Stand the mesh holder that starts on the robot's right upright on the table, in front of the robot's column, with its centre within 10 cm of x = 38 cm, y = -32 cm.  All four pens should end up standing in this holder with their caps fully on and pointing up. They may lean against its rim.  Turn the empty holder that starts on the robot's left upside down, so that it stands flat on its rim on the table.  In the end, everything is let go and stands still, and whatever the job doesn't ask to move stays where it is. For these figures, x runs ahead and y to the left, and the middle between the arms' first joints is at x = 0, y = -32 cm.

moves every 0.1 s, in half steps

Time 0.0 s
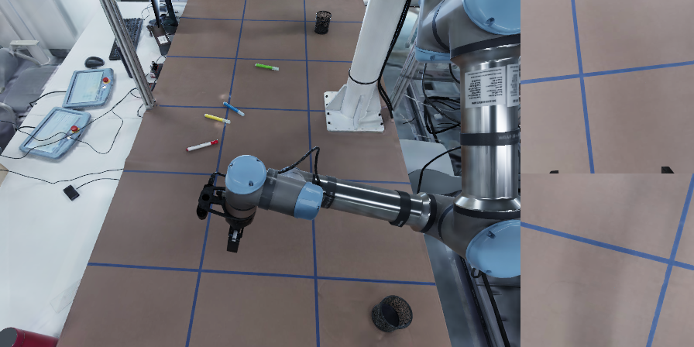C556 R491724708499600495479505598088 L478704334486599504516498599088

R521504494501502494460 L523508493499500494460
R545508489501504488460 L545516485499500488460
R586514476504506477460 L589530472497498476460
R623522466504510467490 L625542462496498466490
R658526456505512457462 L662554450495496458466
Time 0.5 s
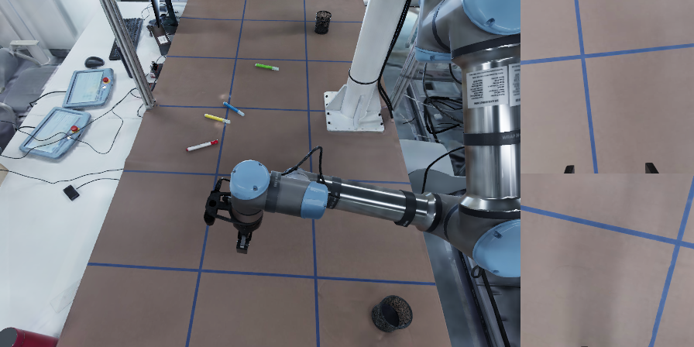C556 R499725706507600496482505598061 L487708331495600503515498599057

R686530451507514451477 L687560443493496451480
R703532445506516447491 L705566439492496447494
R713534444506518443500 L712568436492496445500
R717534442508518443500 L718568434492496443500
R719532442508518441500 L720568434494496442500
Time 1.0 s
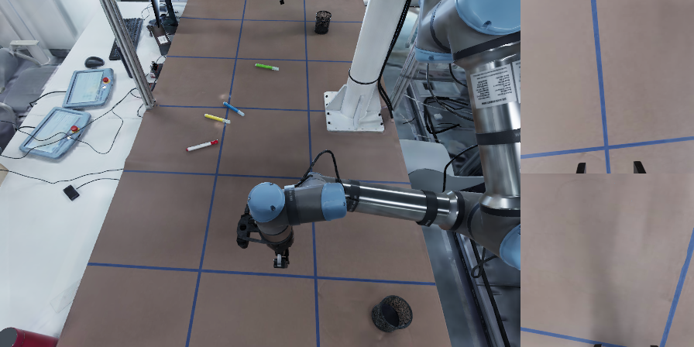C556 R529731698534594497492506600044 L517718322522598499512498599045

R715532442508518443500 L720568432494496442500
R713530442508518443500 L720568432494496442500
R698528448506516447500 L718568432492496443500
R682526452507514451500 L718568432492496443500
R656522459506512459500 L702562436492496447500
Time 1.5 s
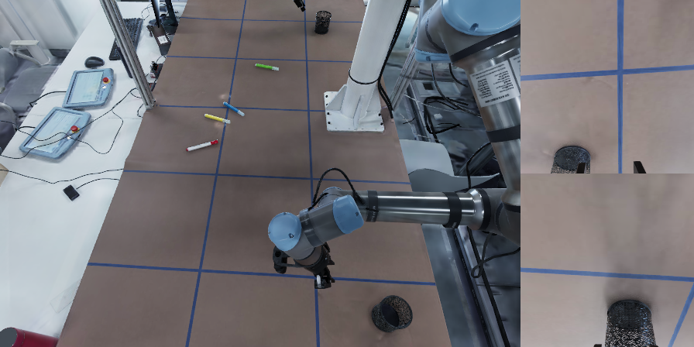C556 R559735690559581497502503600044 L549728312550587497510498600044

R633518465504510465500 L688556439493496451500
R604514473503508473500 L661548448493496458500
R580510479504508479500 L640540454496496464500
R553506486502506486500 L609532464497498472500
R531502493501504492500 L584524473498498478500
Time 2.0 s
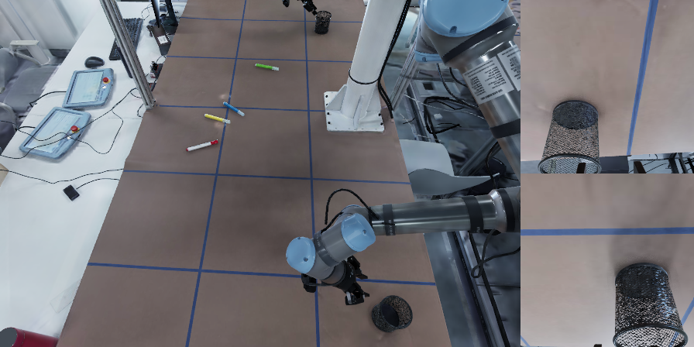C556 R574738686569572495507500600044 L573736305567574495508499600044

R518500496 L554516482498498486500
R508500497 L533510488499498490500
R504500498 L519504494
L510502497
L506500497
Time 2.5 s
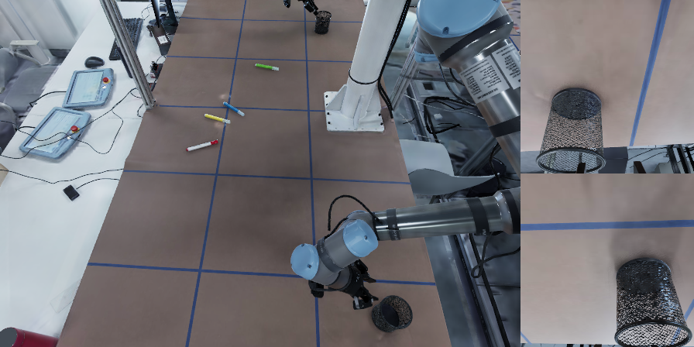C556 R576738685570571495507500600044 L578737303571571495507500600044

hold
hold
hold
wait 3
R518510496 L524508495
R535518492 L547516489500502502500
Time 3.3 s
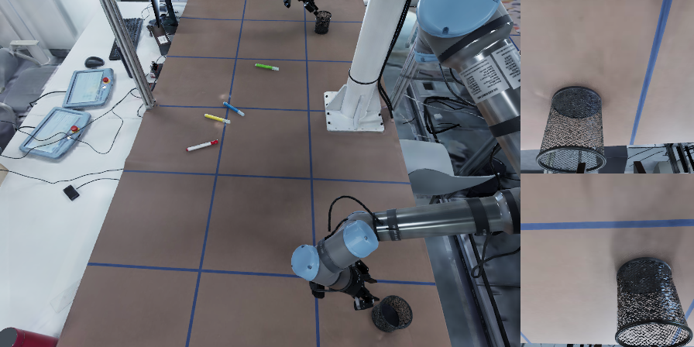C556 R576738685570571495507500600044 L579737303571570496507499600044

R557536490 L579532483
R573550488 L602546477
R577558489 L604556480
R576562492 L599562485
R562552495 L581554489
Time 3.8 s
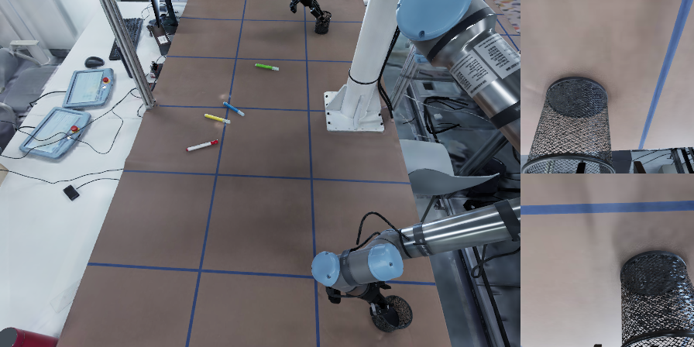C556 R586745683570571495507500600044 L592745300570571495508500600044

R550542497 L566544493
R534528498500500498460 L546528497500500498460
R522518500500500498460 L530516499500500498460
R512510501500500498460 L518506498500500498460
R506506501 L510502499
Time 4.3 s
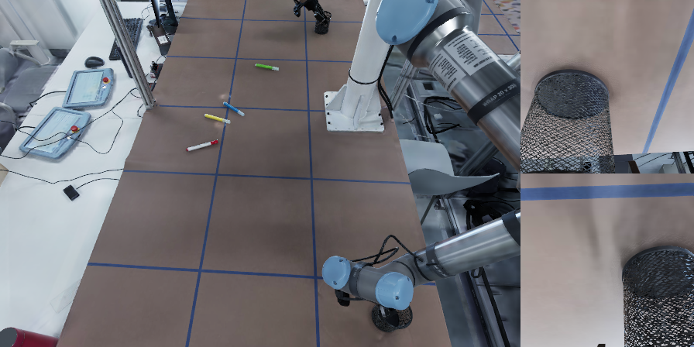C556 R591749683570571495507500600031 L598750299570571495508500600028

R504502502500500500464 L506500499500500500468
R502502502502500500478 L504500500500500500482
R502500502502500500492 L502500500500500500494
R500500502502500500495 L502500500500500500494
R500500502500500500495 L500500500500500500494
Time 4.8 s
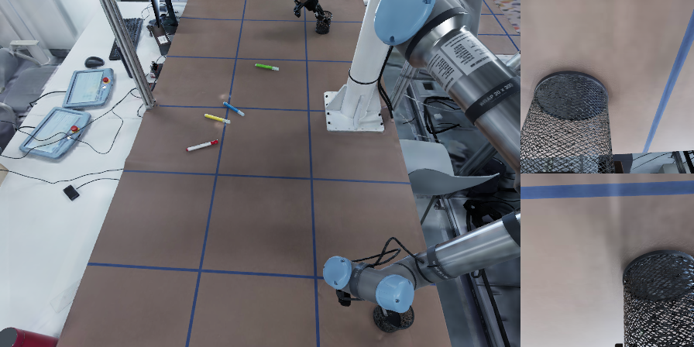C556 R591750683570571495507500600008 L599750299570571495508500600008

R500500502500500500495
hold
R497478494 L498476500
R493454487 L496454502500500502492
R476434448 L466432524502500514492
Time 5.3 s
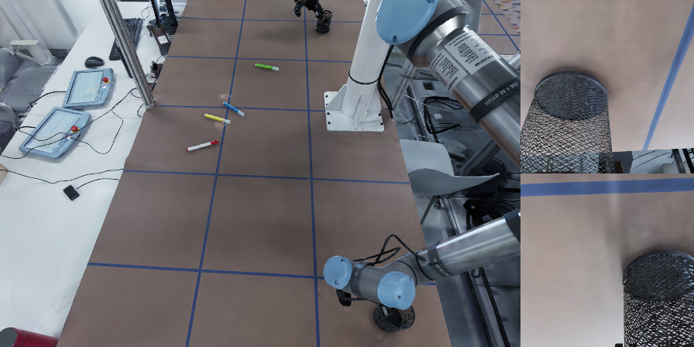C556 R591748682571571495507500600008 L598748299570571495508500600008

R458420410 L441418547501500524492
R437428364 L398432580502500540492
R421440330 L365450605504500554492
R410458307 L341470624505500564492
R405472293 L324486636506498570492
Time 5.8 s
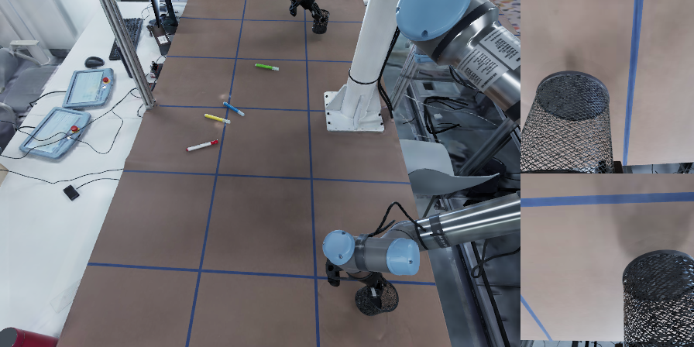C556 R582739663571571495507500600008 L583739311554584496508500600008

R404482285 L315496643506498574493
R402488281 L309500648506498576493
R401490279 L305502652507500578493
R401492277 L304502656509500578493
R401494279 L304502658509500578493
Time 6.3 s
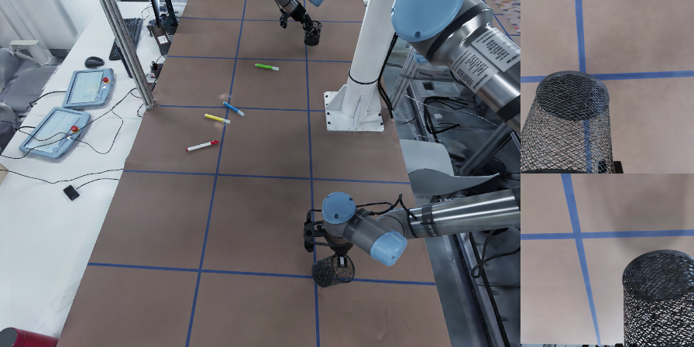C556 R567737630571571495507500600008 L555740331518598497508502600008

R401494279 L304502658511500577493
R403494279 L304504658511500577493
R403494279 L306506658511500579493
R403492279 L312524656511500583493
R401492279 L317540651509500585493
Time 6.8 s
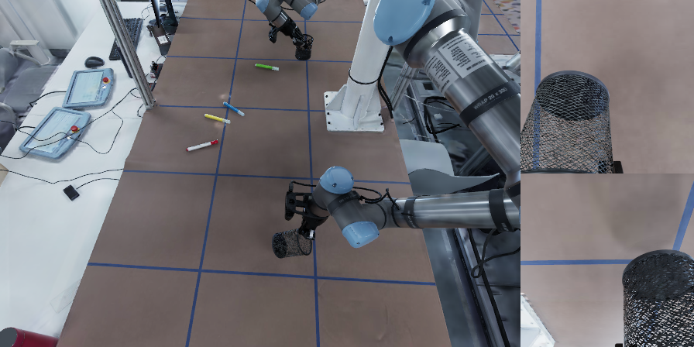C556 R553737598571571495507500600008 L526742353477597500508502600008

R401492279 L342566634509500585493
R401492277 L366588613509500583493
R401492277 L401596589510500573493
R401492277 L427598570509500563493
R401492279 L451582552507500549493
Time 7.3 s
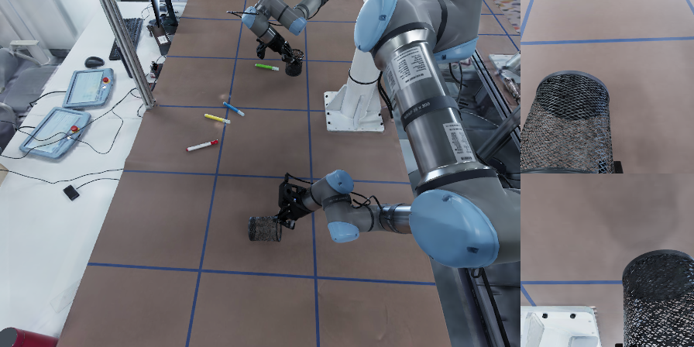C556 R538737565571571495507500600008 L507754368441581503507501600008

R401492279 L468566538506500538493
R403496281 L481544524505500524522
R404500283 L490528517504500514522
R411512298 L495516511503500508522
R417522314 L497508508502500504522
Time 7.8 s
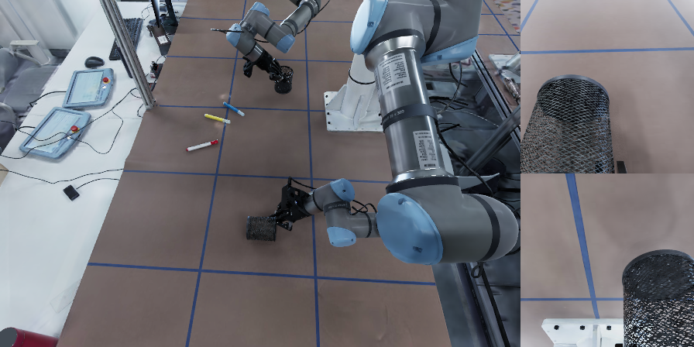C556 R523738534571571495507500600008 L504761371431572505507500600021

R435542352 L523480506502500502516
R452558389 L547452503
R470558427 L560418495501500490500
R483554458 L567394489498500478500
R491538477500498500521 L536398484498500460500
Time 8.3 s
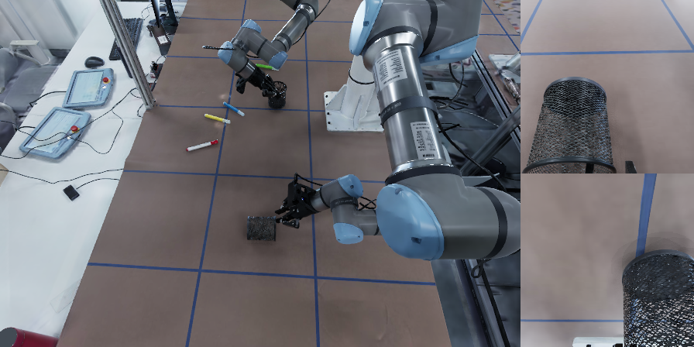C556 R517746518571571495507500600008 L510753371434575505507500600030

R494524487500498500521 L506410483496500446500
R497512492500498500521 L476426481495500436500
R497504494500500500521 L458434481496502428500
R497500494498500500519 L436448487497502418540
R498496496 L422456488498502408540
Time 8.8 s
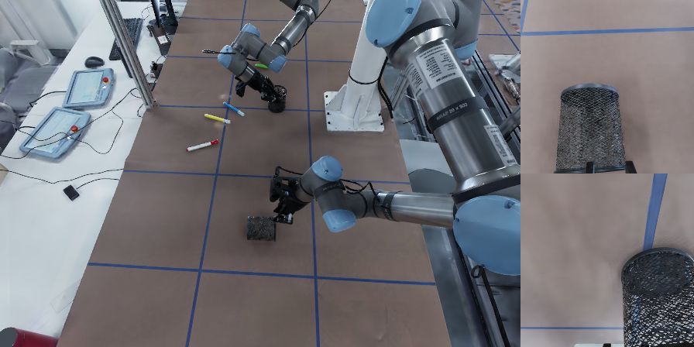C556 R516749517571570495507500600028 L507745367462592500507503600030

R500496496 L408472490499500400540
R500496496 L399484493501498395540
R500496498 L395494495500496393540
R498496498 L391500500501496395535
L390506502500496393521
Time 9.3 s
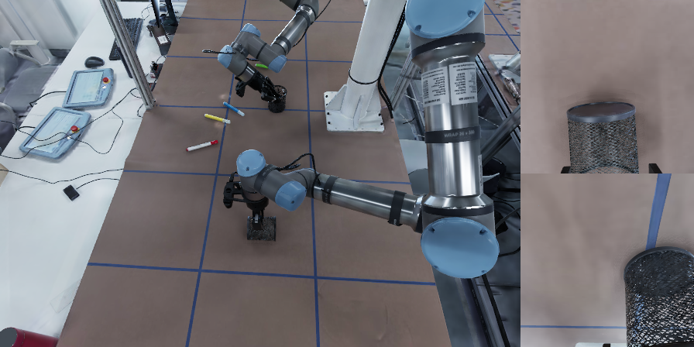C556 R516748517571570495507500600029 L494745364512599496508503600073

L386510503498496390518
L390510504498496394513
L396506505499496398500
L415500509499496414500
L435492513501496432500
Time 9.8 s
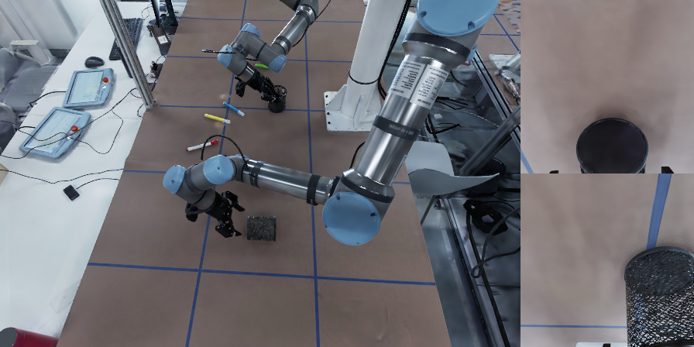C556 R516748517571570495507500600029 L478749362559580494508501600088

L459490513501496456500
L475490509501498474500
L487492506501498488500
L492494503
L496496502
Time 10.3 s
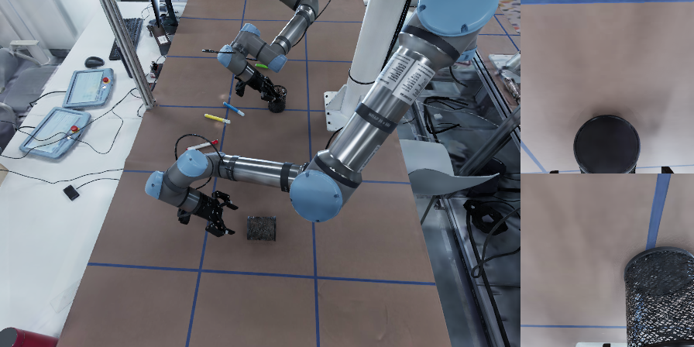C556 R516748517571570495507500600029 L475748363570571495507500600088

L496496500
hold
hold
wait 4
R484484500 L518516498
R466468502 L534530494500496500500
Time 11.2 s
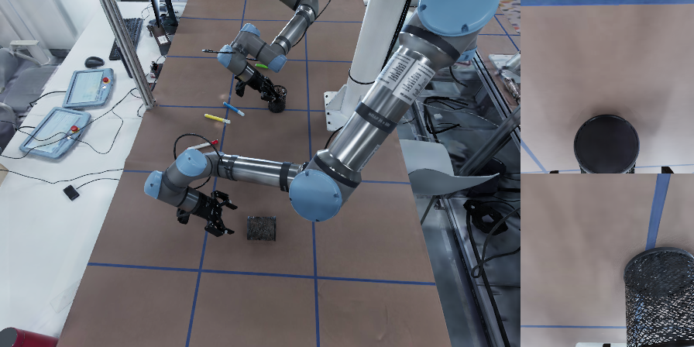C556 R516748517571570495507500600029 L475748363570571495507500600088

R438452501508506515500 L549544491
R412442502513512531500 L561556491
R405456498522518550500 L566560493
R405468494526524568500 L566562495
R409484492529530579500 L564562495
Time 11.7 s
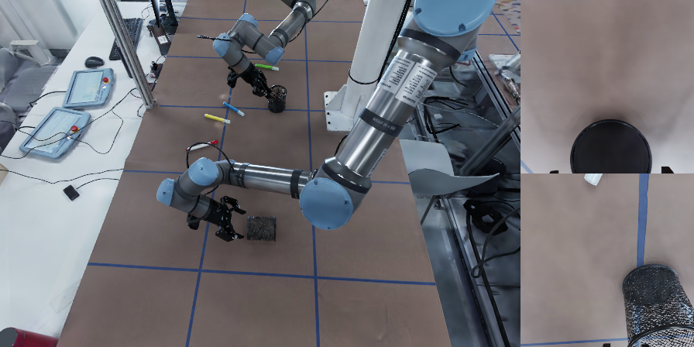C556 R504741517557582497513494599029 L483755362570571497505500600088

R413496494531534585500 L562560497
R419504491532534587500 L554554498
R420506491532536589500 L548546499
R420512491532536589509 L534532498
R420520491532534591509 L522520500
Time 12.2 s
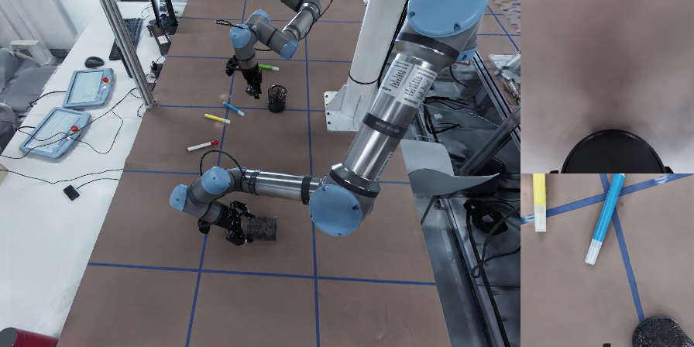C556 R491742516515599507534488593029 L490763362570571497505500600088

R420530491532534589509 L514512500500498498480
R423538492532534589509 L508508501500498498480
R429544492531530583506 L506504501500500498480
R434548489529528577500 L504504500
R445546490523524566500 L504502498500500498482
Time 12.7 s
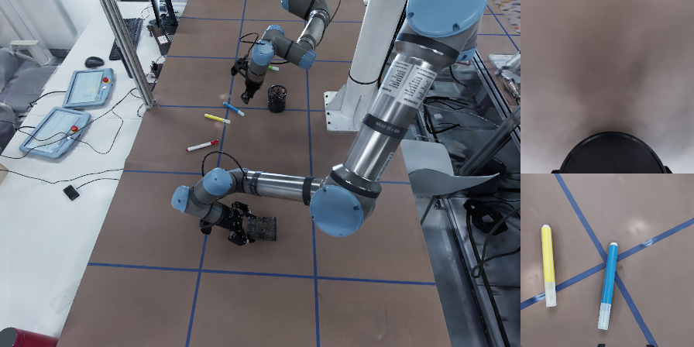C556 R479748515474593525554492584038 L491763362571571497504500600086

R453544491520520556500 L502502498500500500482
R465536492515516545500 L502502498500500500482
R473530493512512533500
R483520496508508521500
R492512497506504513500
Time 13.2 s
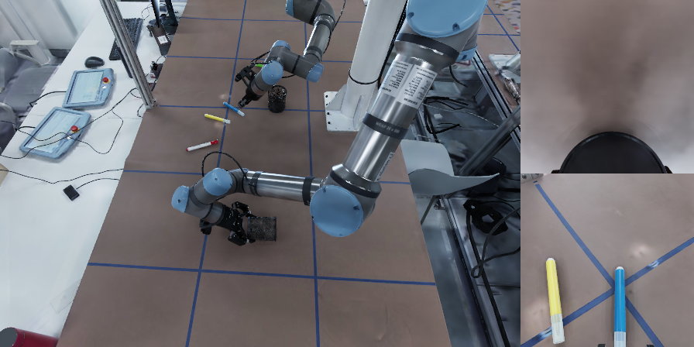C556 R474753515457583535562499579038 L491763362571571497504500600086

R498506496503502508500
R502504498
R502502498
R502502498
hold
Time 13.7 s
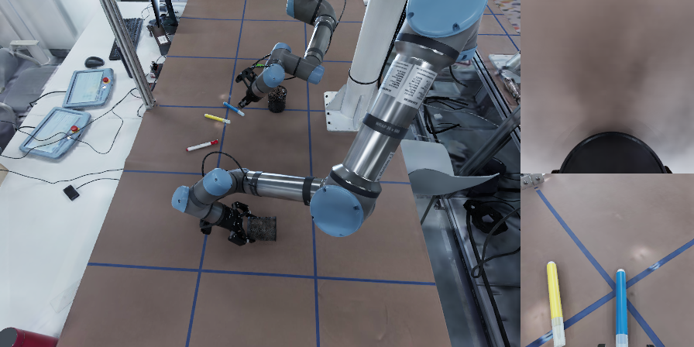C556 R473754514455582536562500578038 L491763362571571497504500600086

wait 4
R491514509 L498480498
R480528518 L492456499
R465550530500502498500 L482432500500500520490
R450568544 L470414499502500538490
R447576550 L466424500503500560490
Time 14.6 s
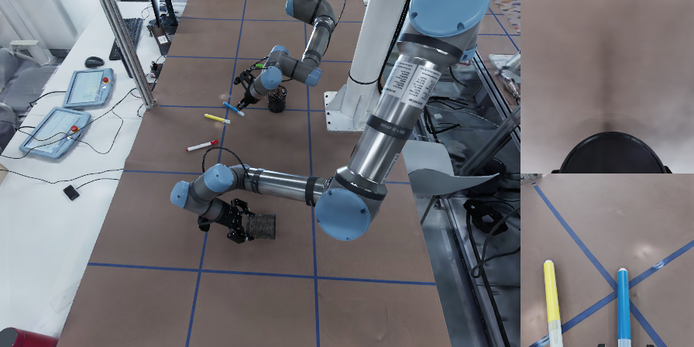C556 R471759516455582536562500578038 L489757362566575497504500600086

R449576550 L464440500502500576490
R458564543 L466454502503500584490
R468554536 L468464503504500588490
R477538527500502500469 L468470505506500590490
R484524520500502500469 L469472507506500590490
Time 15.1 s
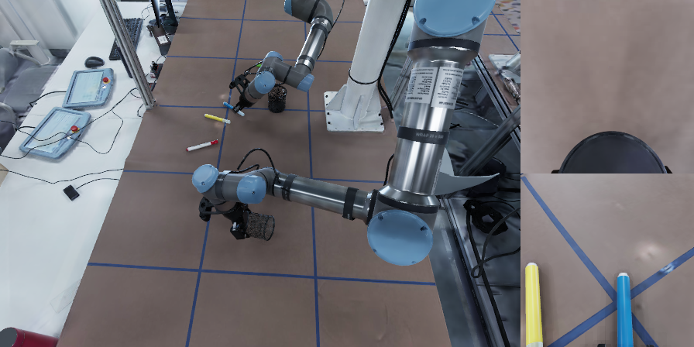C556 R465767521456582536563500578038 L484752361529596498505501600085

R490514515500502500469 L469474509506500594490
R493508511 L469472509507500596490
R495506511500502500475 L469472509507500598490
R495504509502502500489 L467470510509500600490
R497478508502502500494 L467468508509500600490
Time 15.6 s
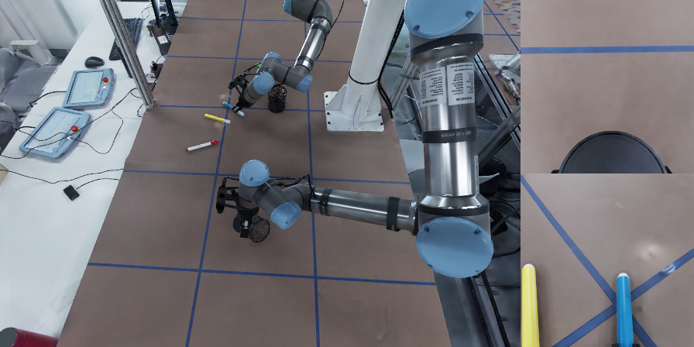C556 R464768521456582536563500577014 L480749361481598499505502600085

R499454508502500500494 L467468508509500600490
R517408508497496488494 L471470507508500592490
R535368504491490477490 L473474507507500586490
R565348507483482456490 L478494504508498572490
R594340510475476438490 L482512502507498560490
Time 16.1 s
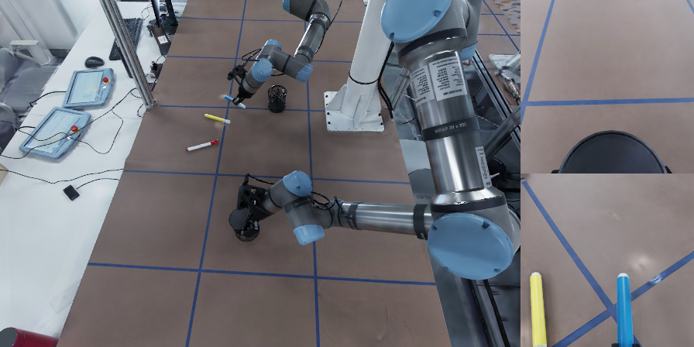C556 R468755522463587532561496579014 L475746362439579502505501600086

R616344511470470425490 L488524499505500542490
R630350512465468417490 L494532499503500526490
R636358511464466413490 L496526498502500514514
R640362511462464412490 L498520500501500508500
R640374511462464412490 L496512502
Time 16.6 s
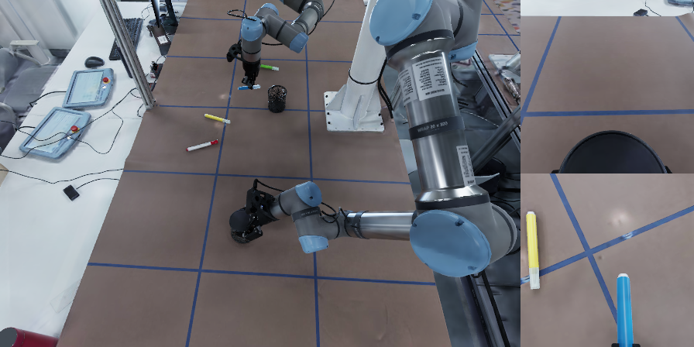C556 R487734524500599513543488589014 L474750362429570504505500600086

R640386511462464410490 L496506500
R640404511462466412490 L502484500
R638418509462466412490 L508462499
R628438508465468417490 L516434500
R617452507465472423490 L522410498
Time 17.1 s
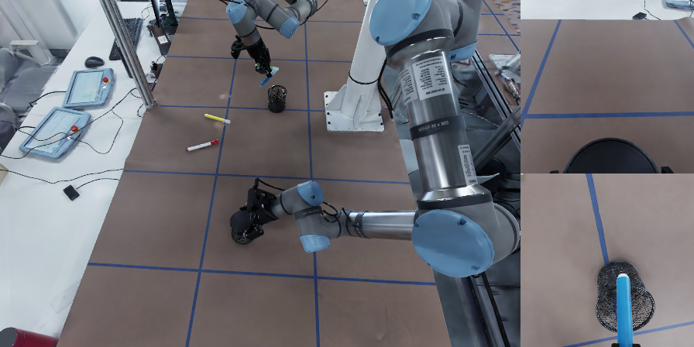C556 R508721526544590500521490597014 L475747363428569504505499600088

R599468507470476433490 L524404497
R585476505474480443490 L524404497
R564482501479484456490 L520420498
R550486500484488466490 L516436498
R532490498490492479490 L510456499
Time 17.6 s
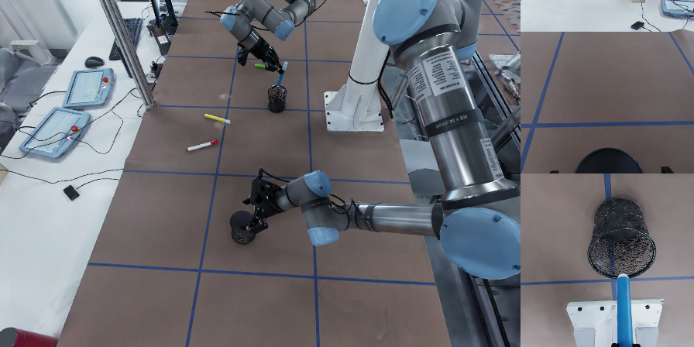C556 R520718527568573495509498600014 L478735362428569504505499600088

R520494498494494487490 L506474497
R512496497497496494490 L504484498
R508496497 L502492498
R506496497 L500494498
R504498498
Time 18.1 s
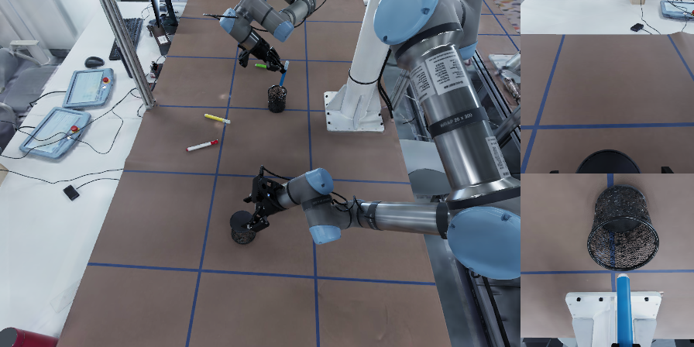C556 R521717527571571495507499600014 L479732362428569504505499600088

R504498498
R502498498
hold
hold
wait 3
R498522502 L494506523500498498460
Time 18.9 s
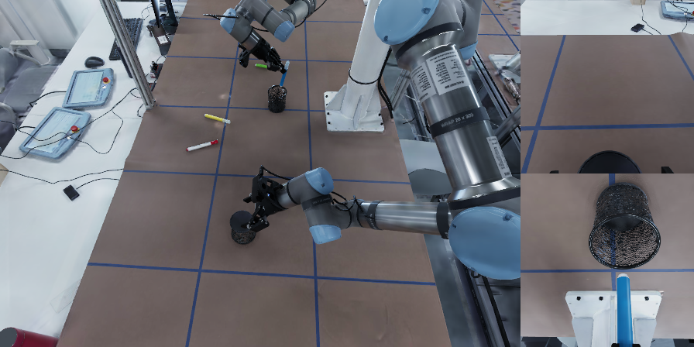C556 R522717527571571496506500600014 L479732362428569503505500600088

R496542502 L489510543500496496460
R492578503 L475518587501492494460
R489608507502502498490 L463524625501488494490
R485628508 L453532660501484492460
R481638508 L446536685501482492474
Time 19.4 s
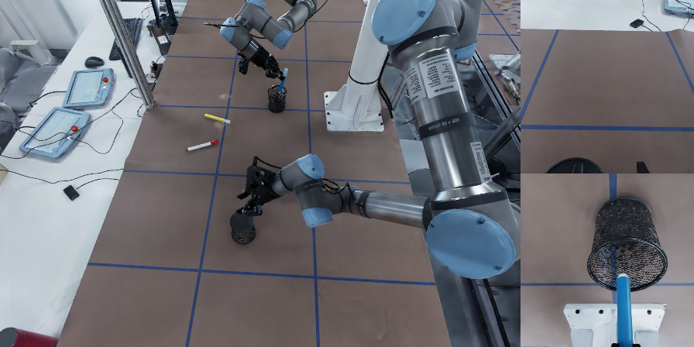C556 R520728527571571496506500600014 L475735375430571500500500600049

R481630506 L442538702501480490488
R483620506 L439540712501480490491
R487596506 L439540716503480490500
R491576507 L437540718503480490500
R495552507502502500514 L438540720503480490500
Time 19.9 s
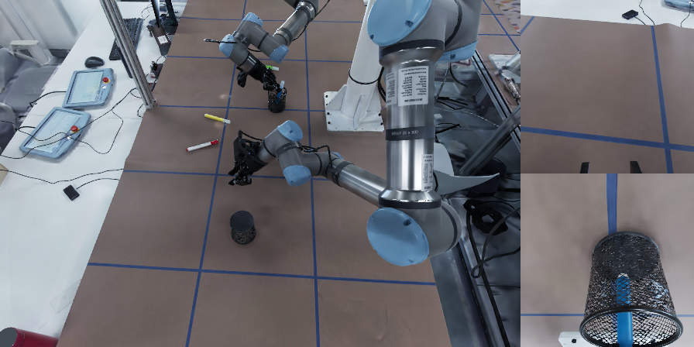C556 R518743527571571495507500600014 L466741406434575494490499599039

R497534506502502500510 L437542718501478490500
R499522506502502500510 L439542718501478490500
R499514506500500500510 L439542718501478488500
R490488505500500500510 L441540716501478488500
R483466506 L441540714501480488500
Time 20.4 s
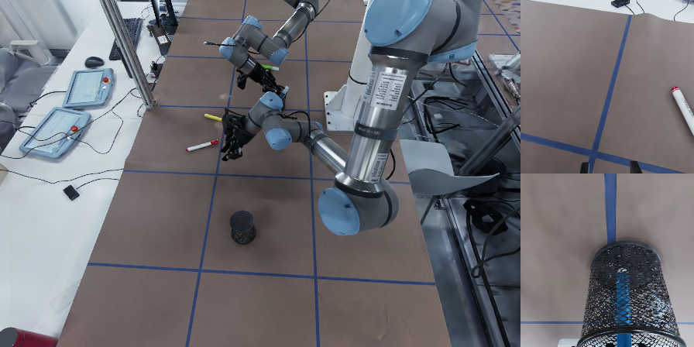C556 R517746527571571495507499600024 L456748438440579487478500598039

R473444531504502514500 L445538699501482490500
R466426554505504528500 L450534685501482492500
R476442593509508549500 L457530658501484492500
R488468630513510567500 L463526635501486494500
R499490653515512581515 L471520606501490494500
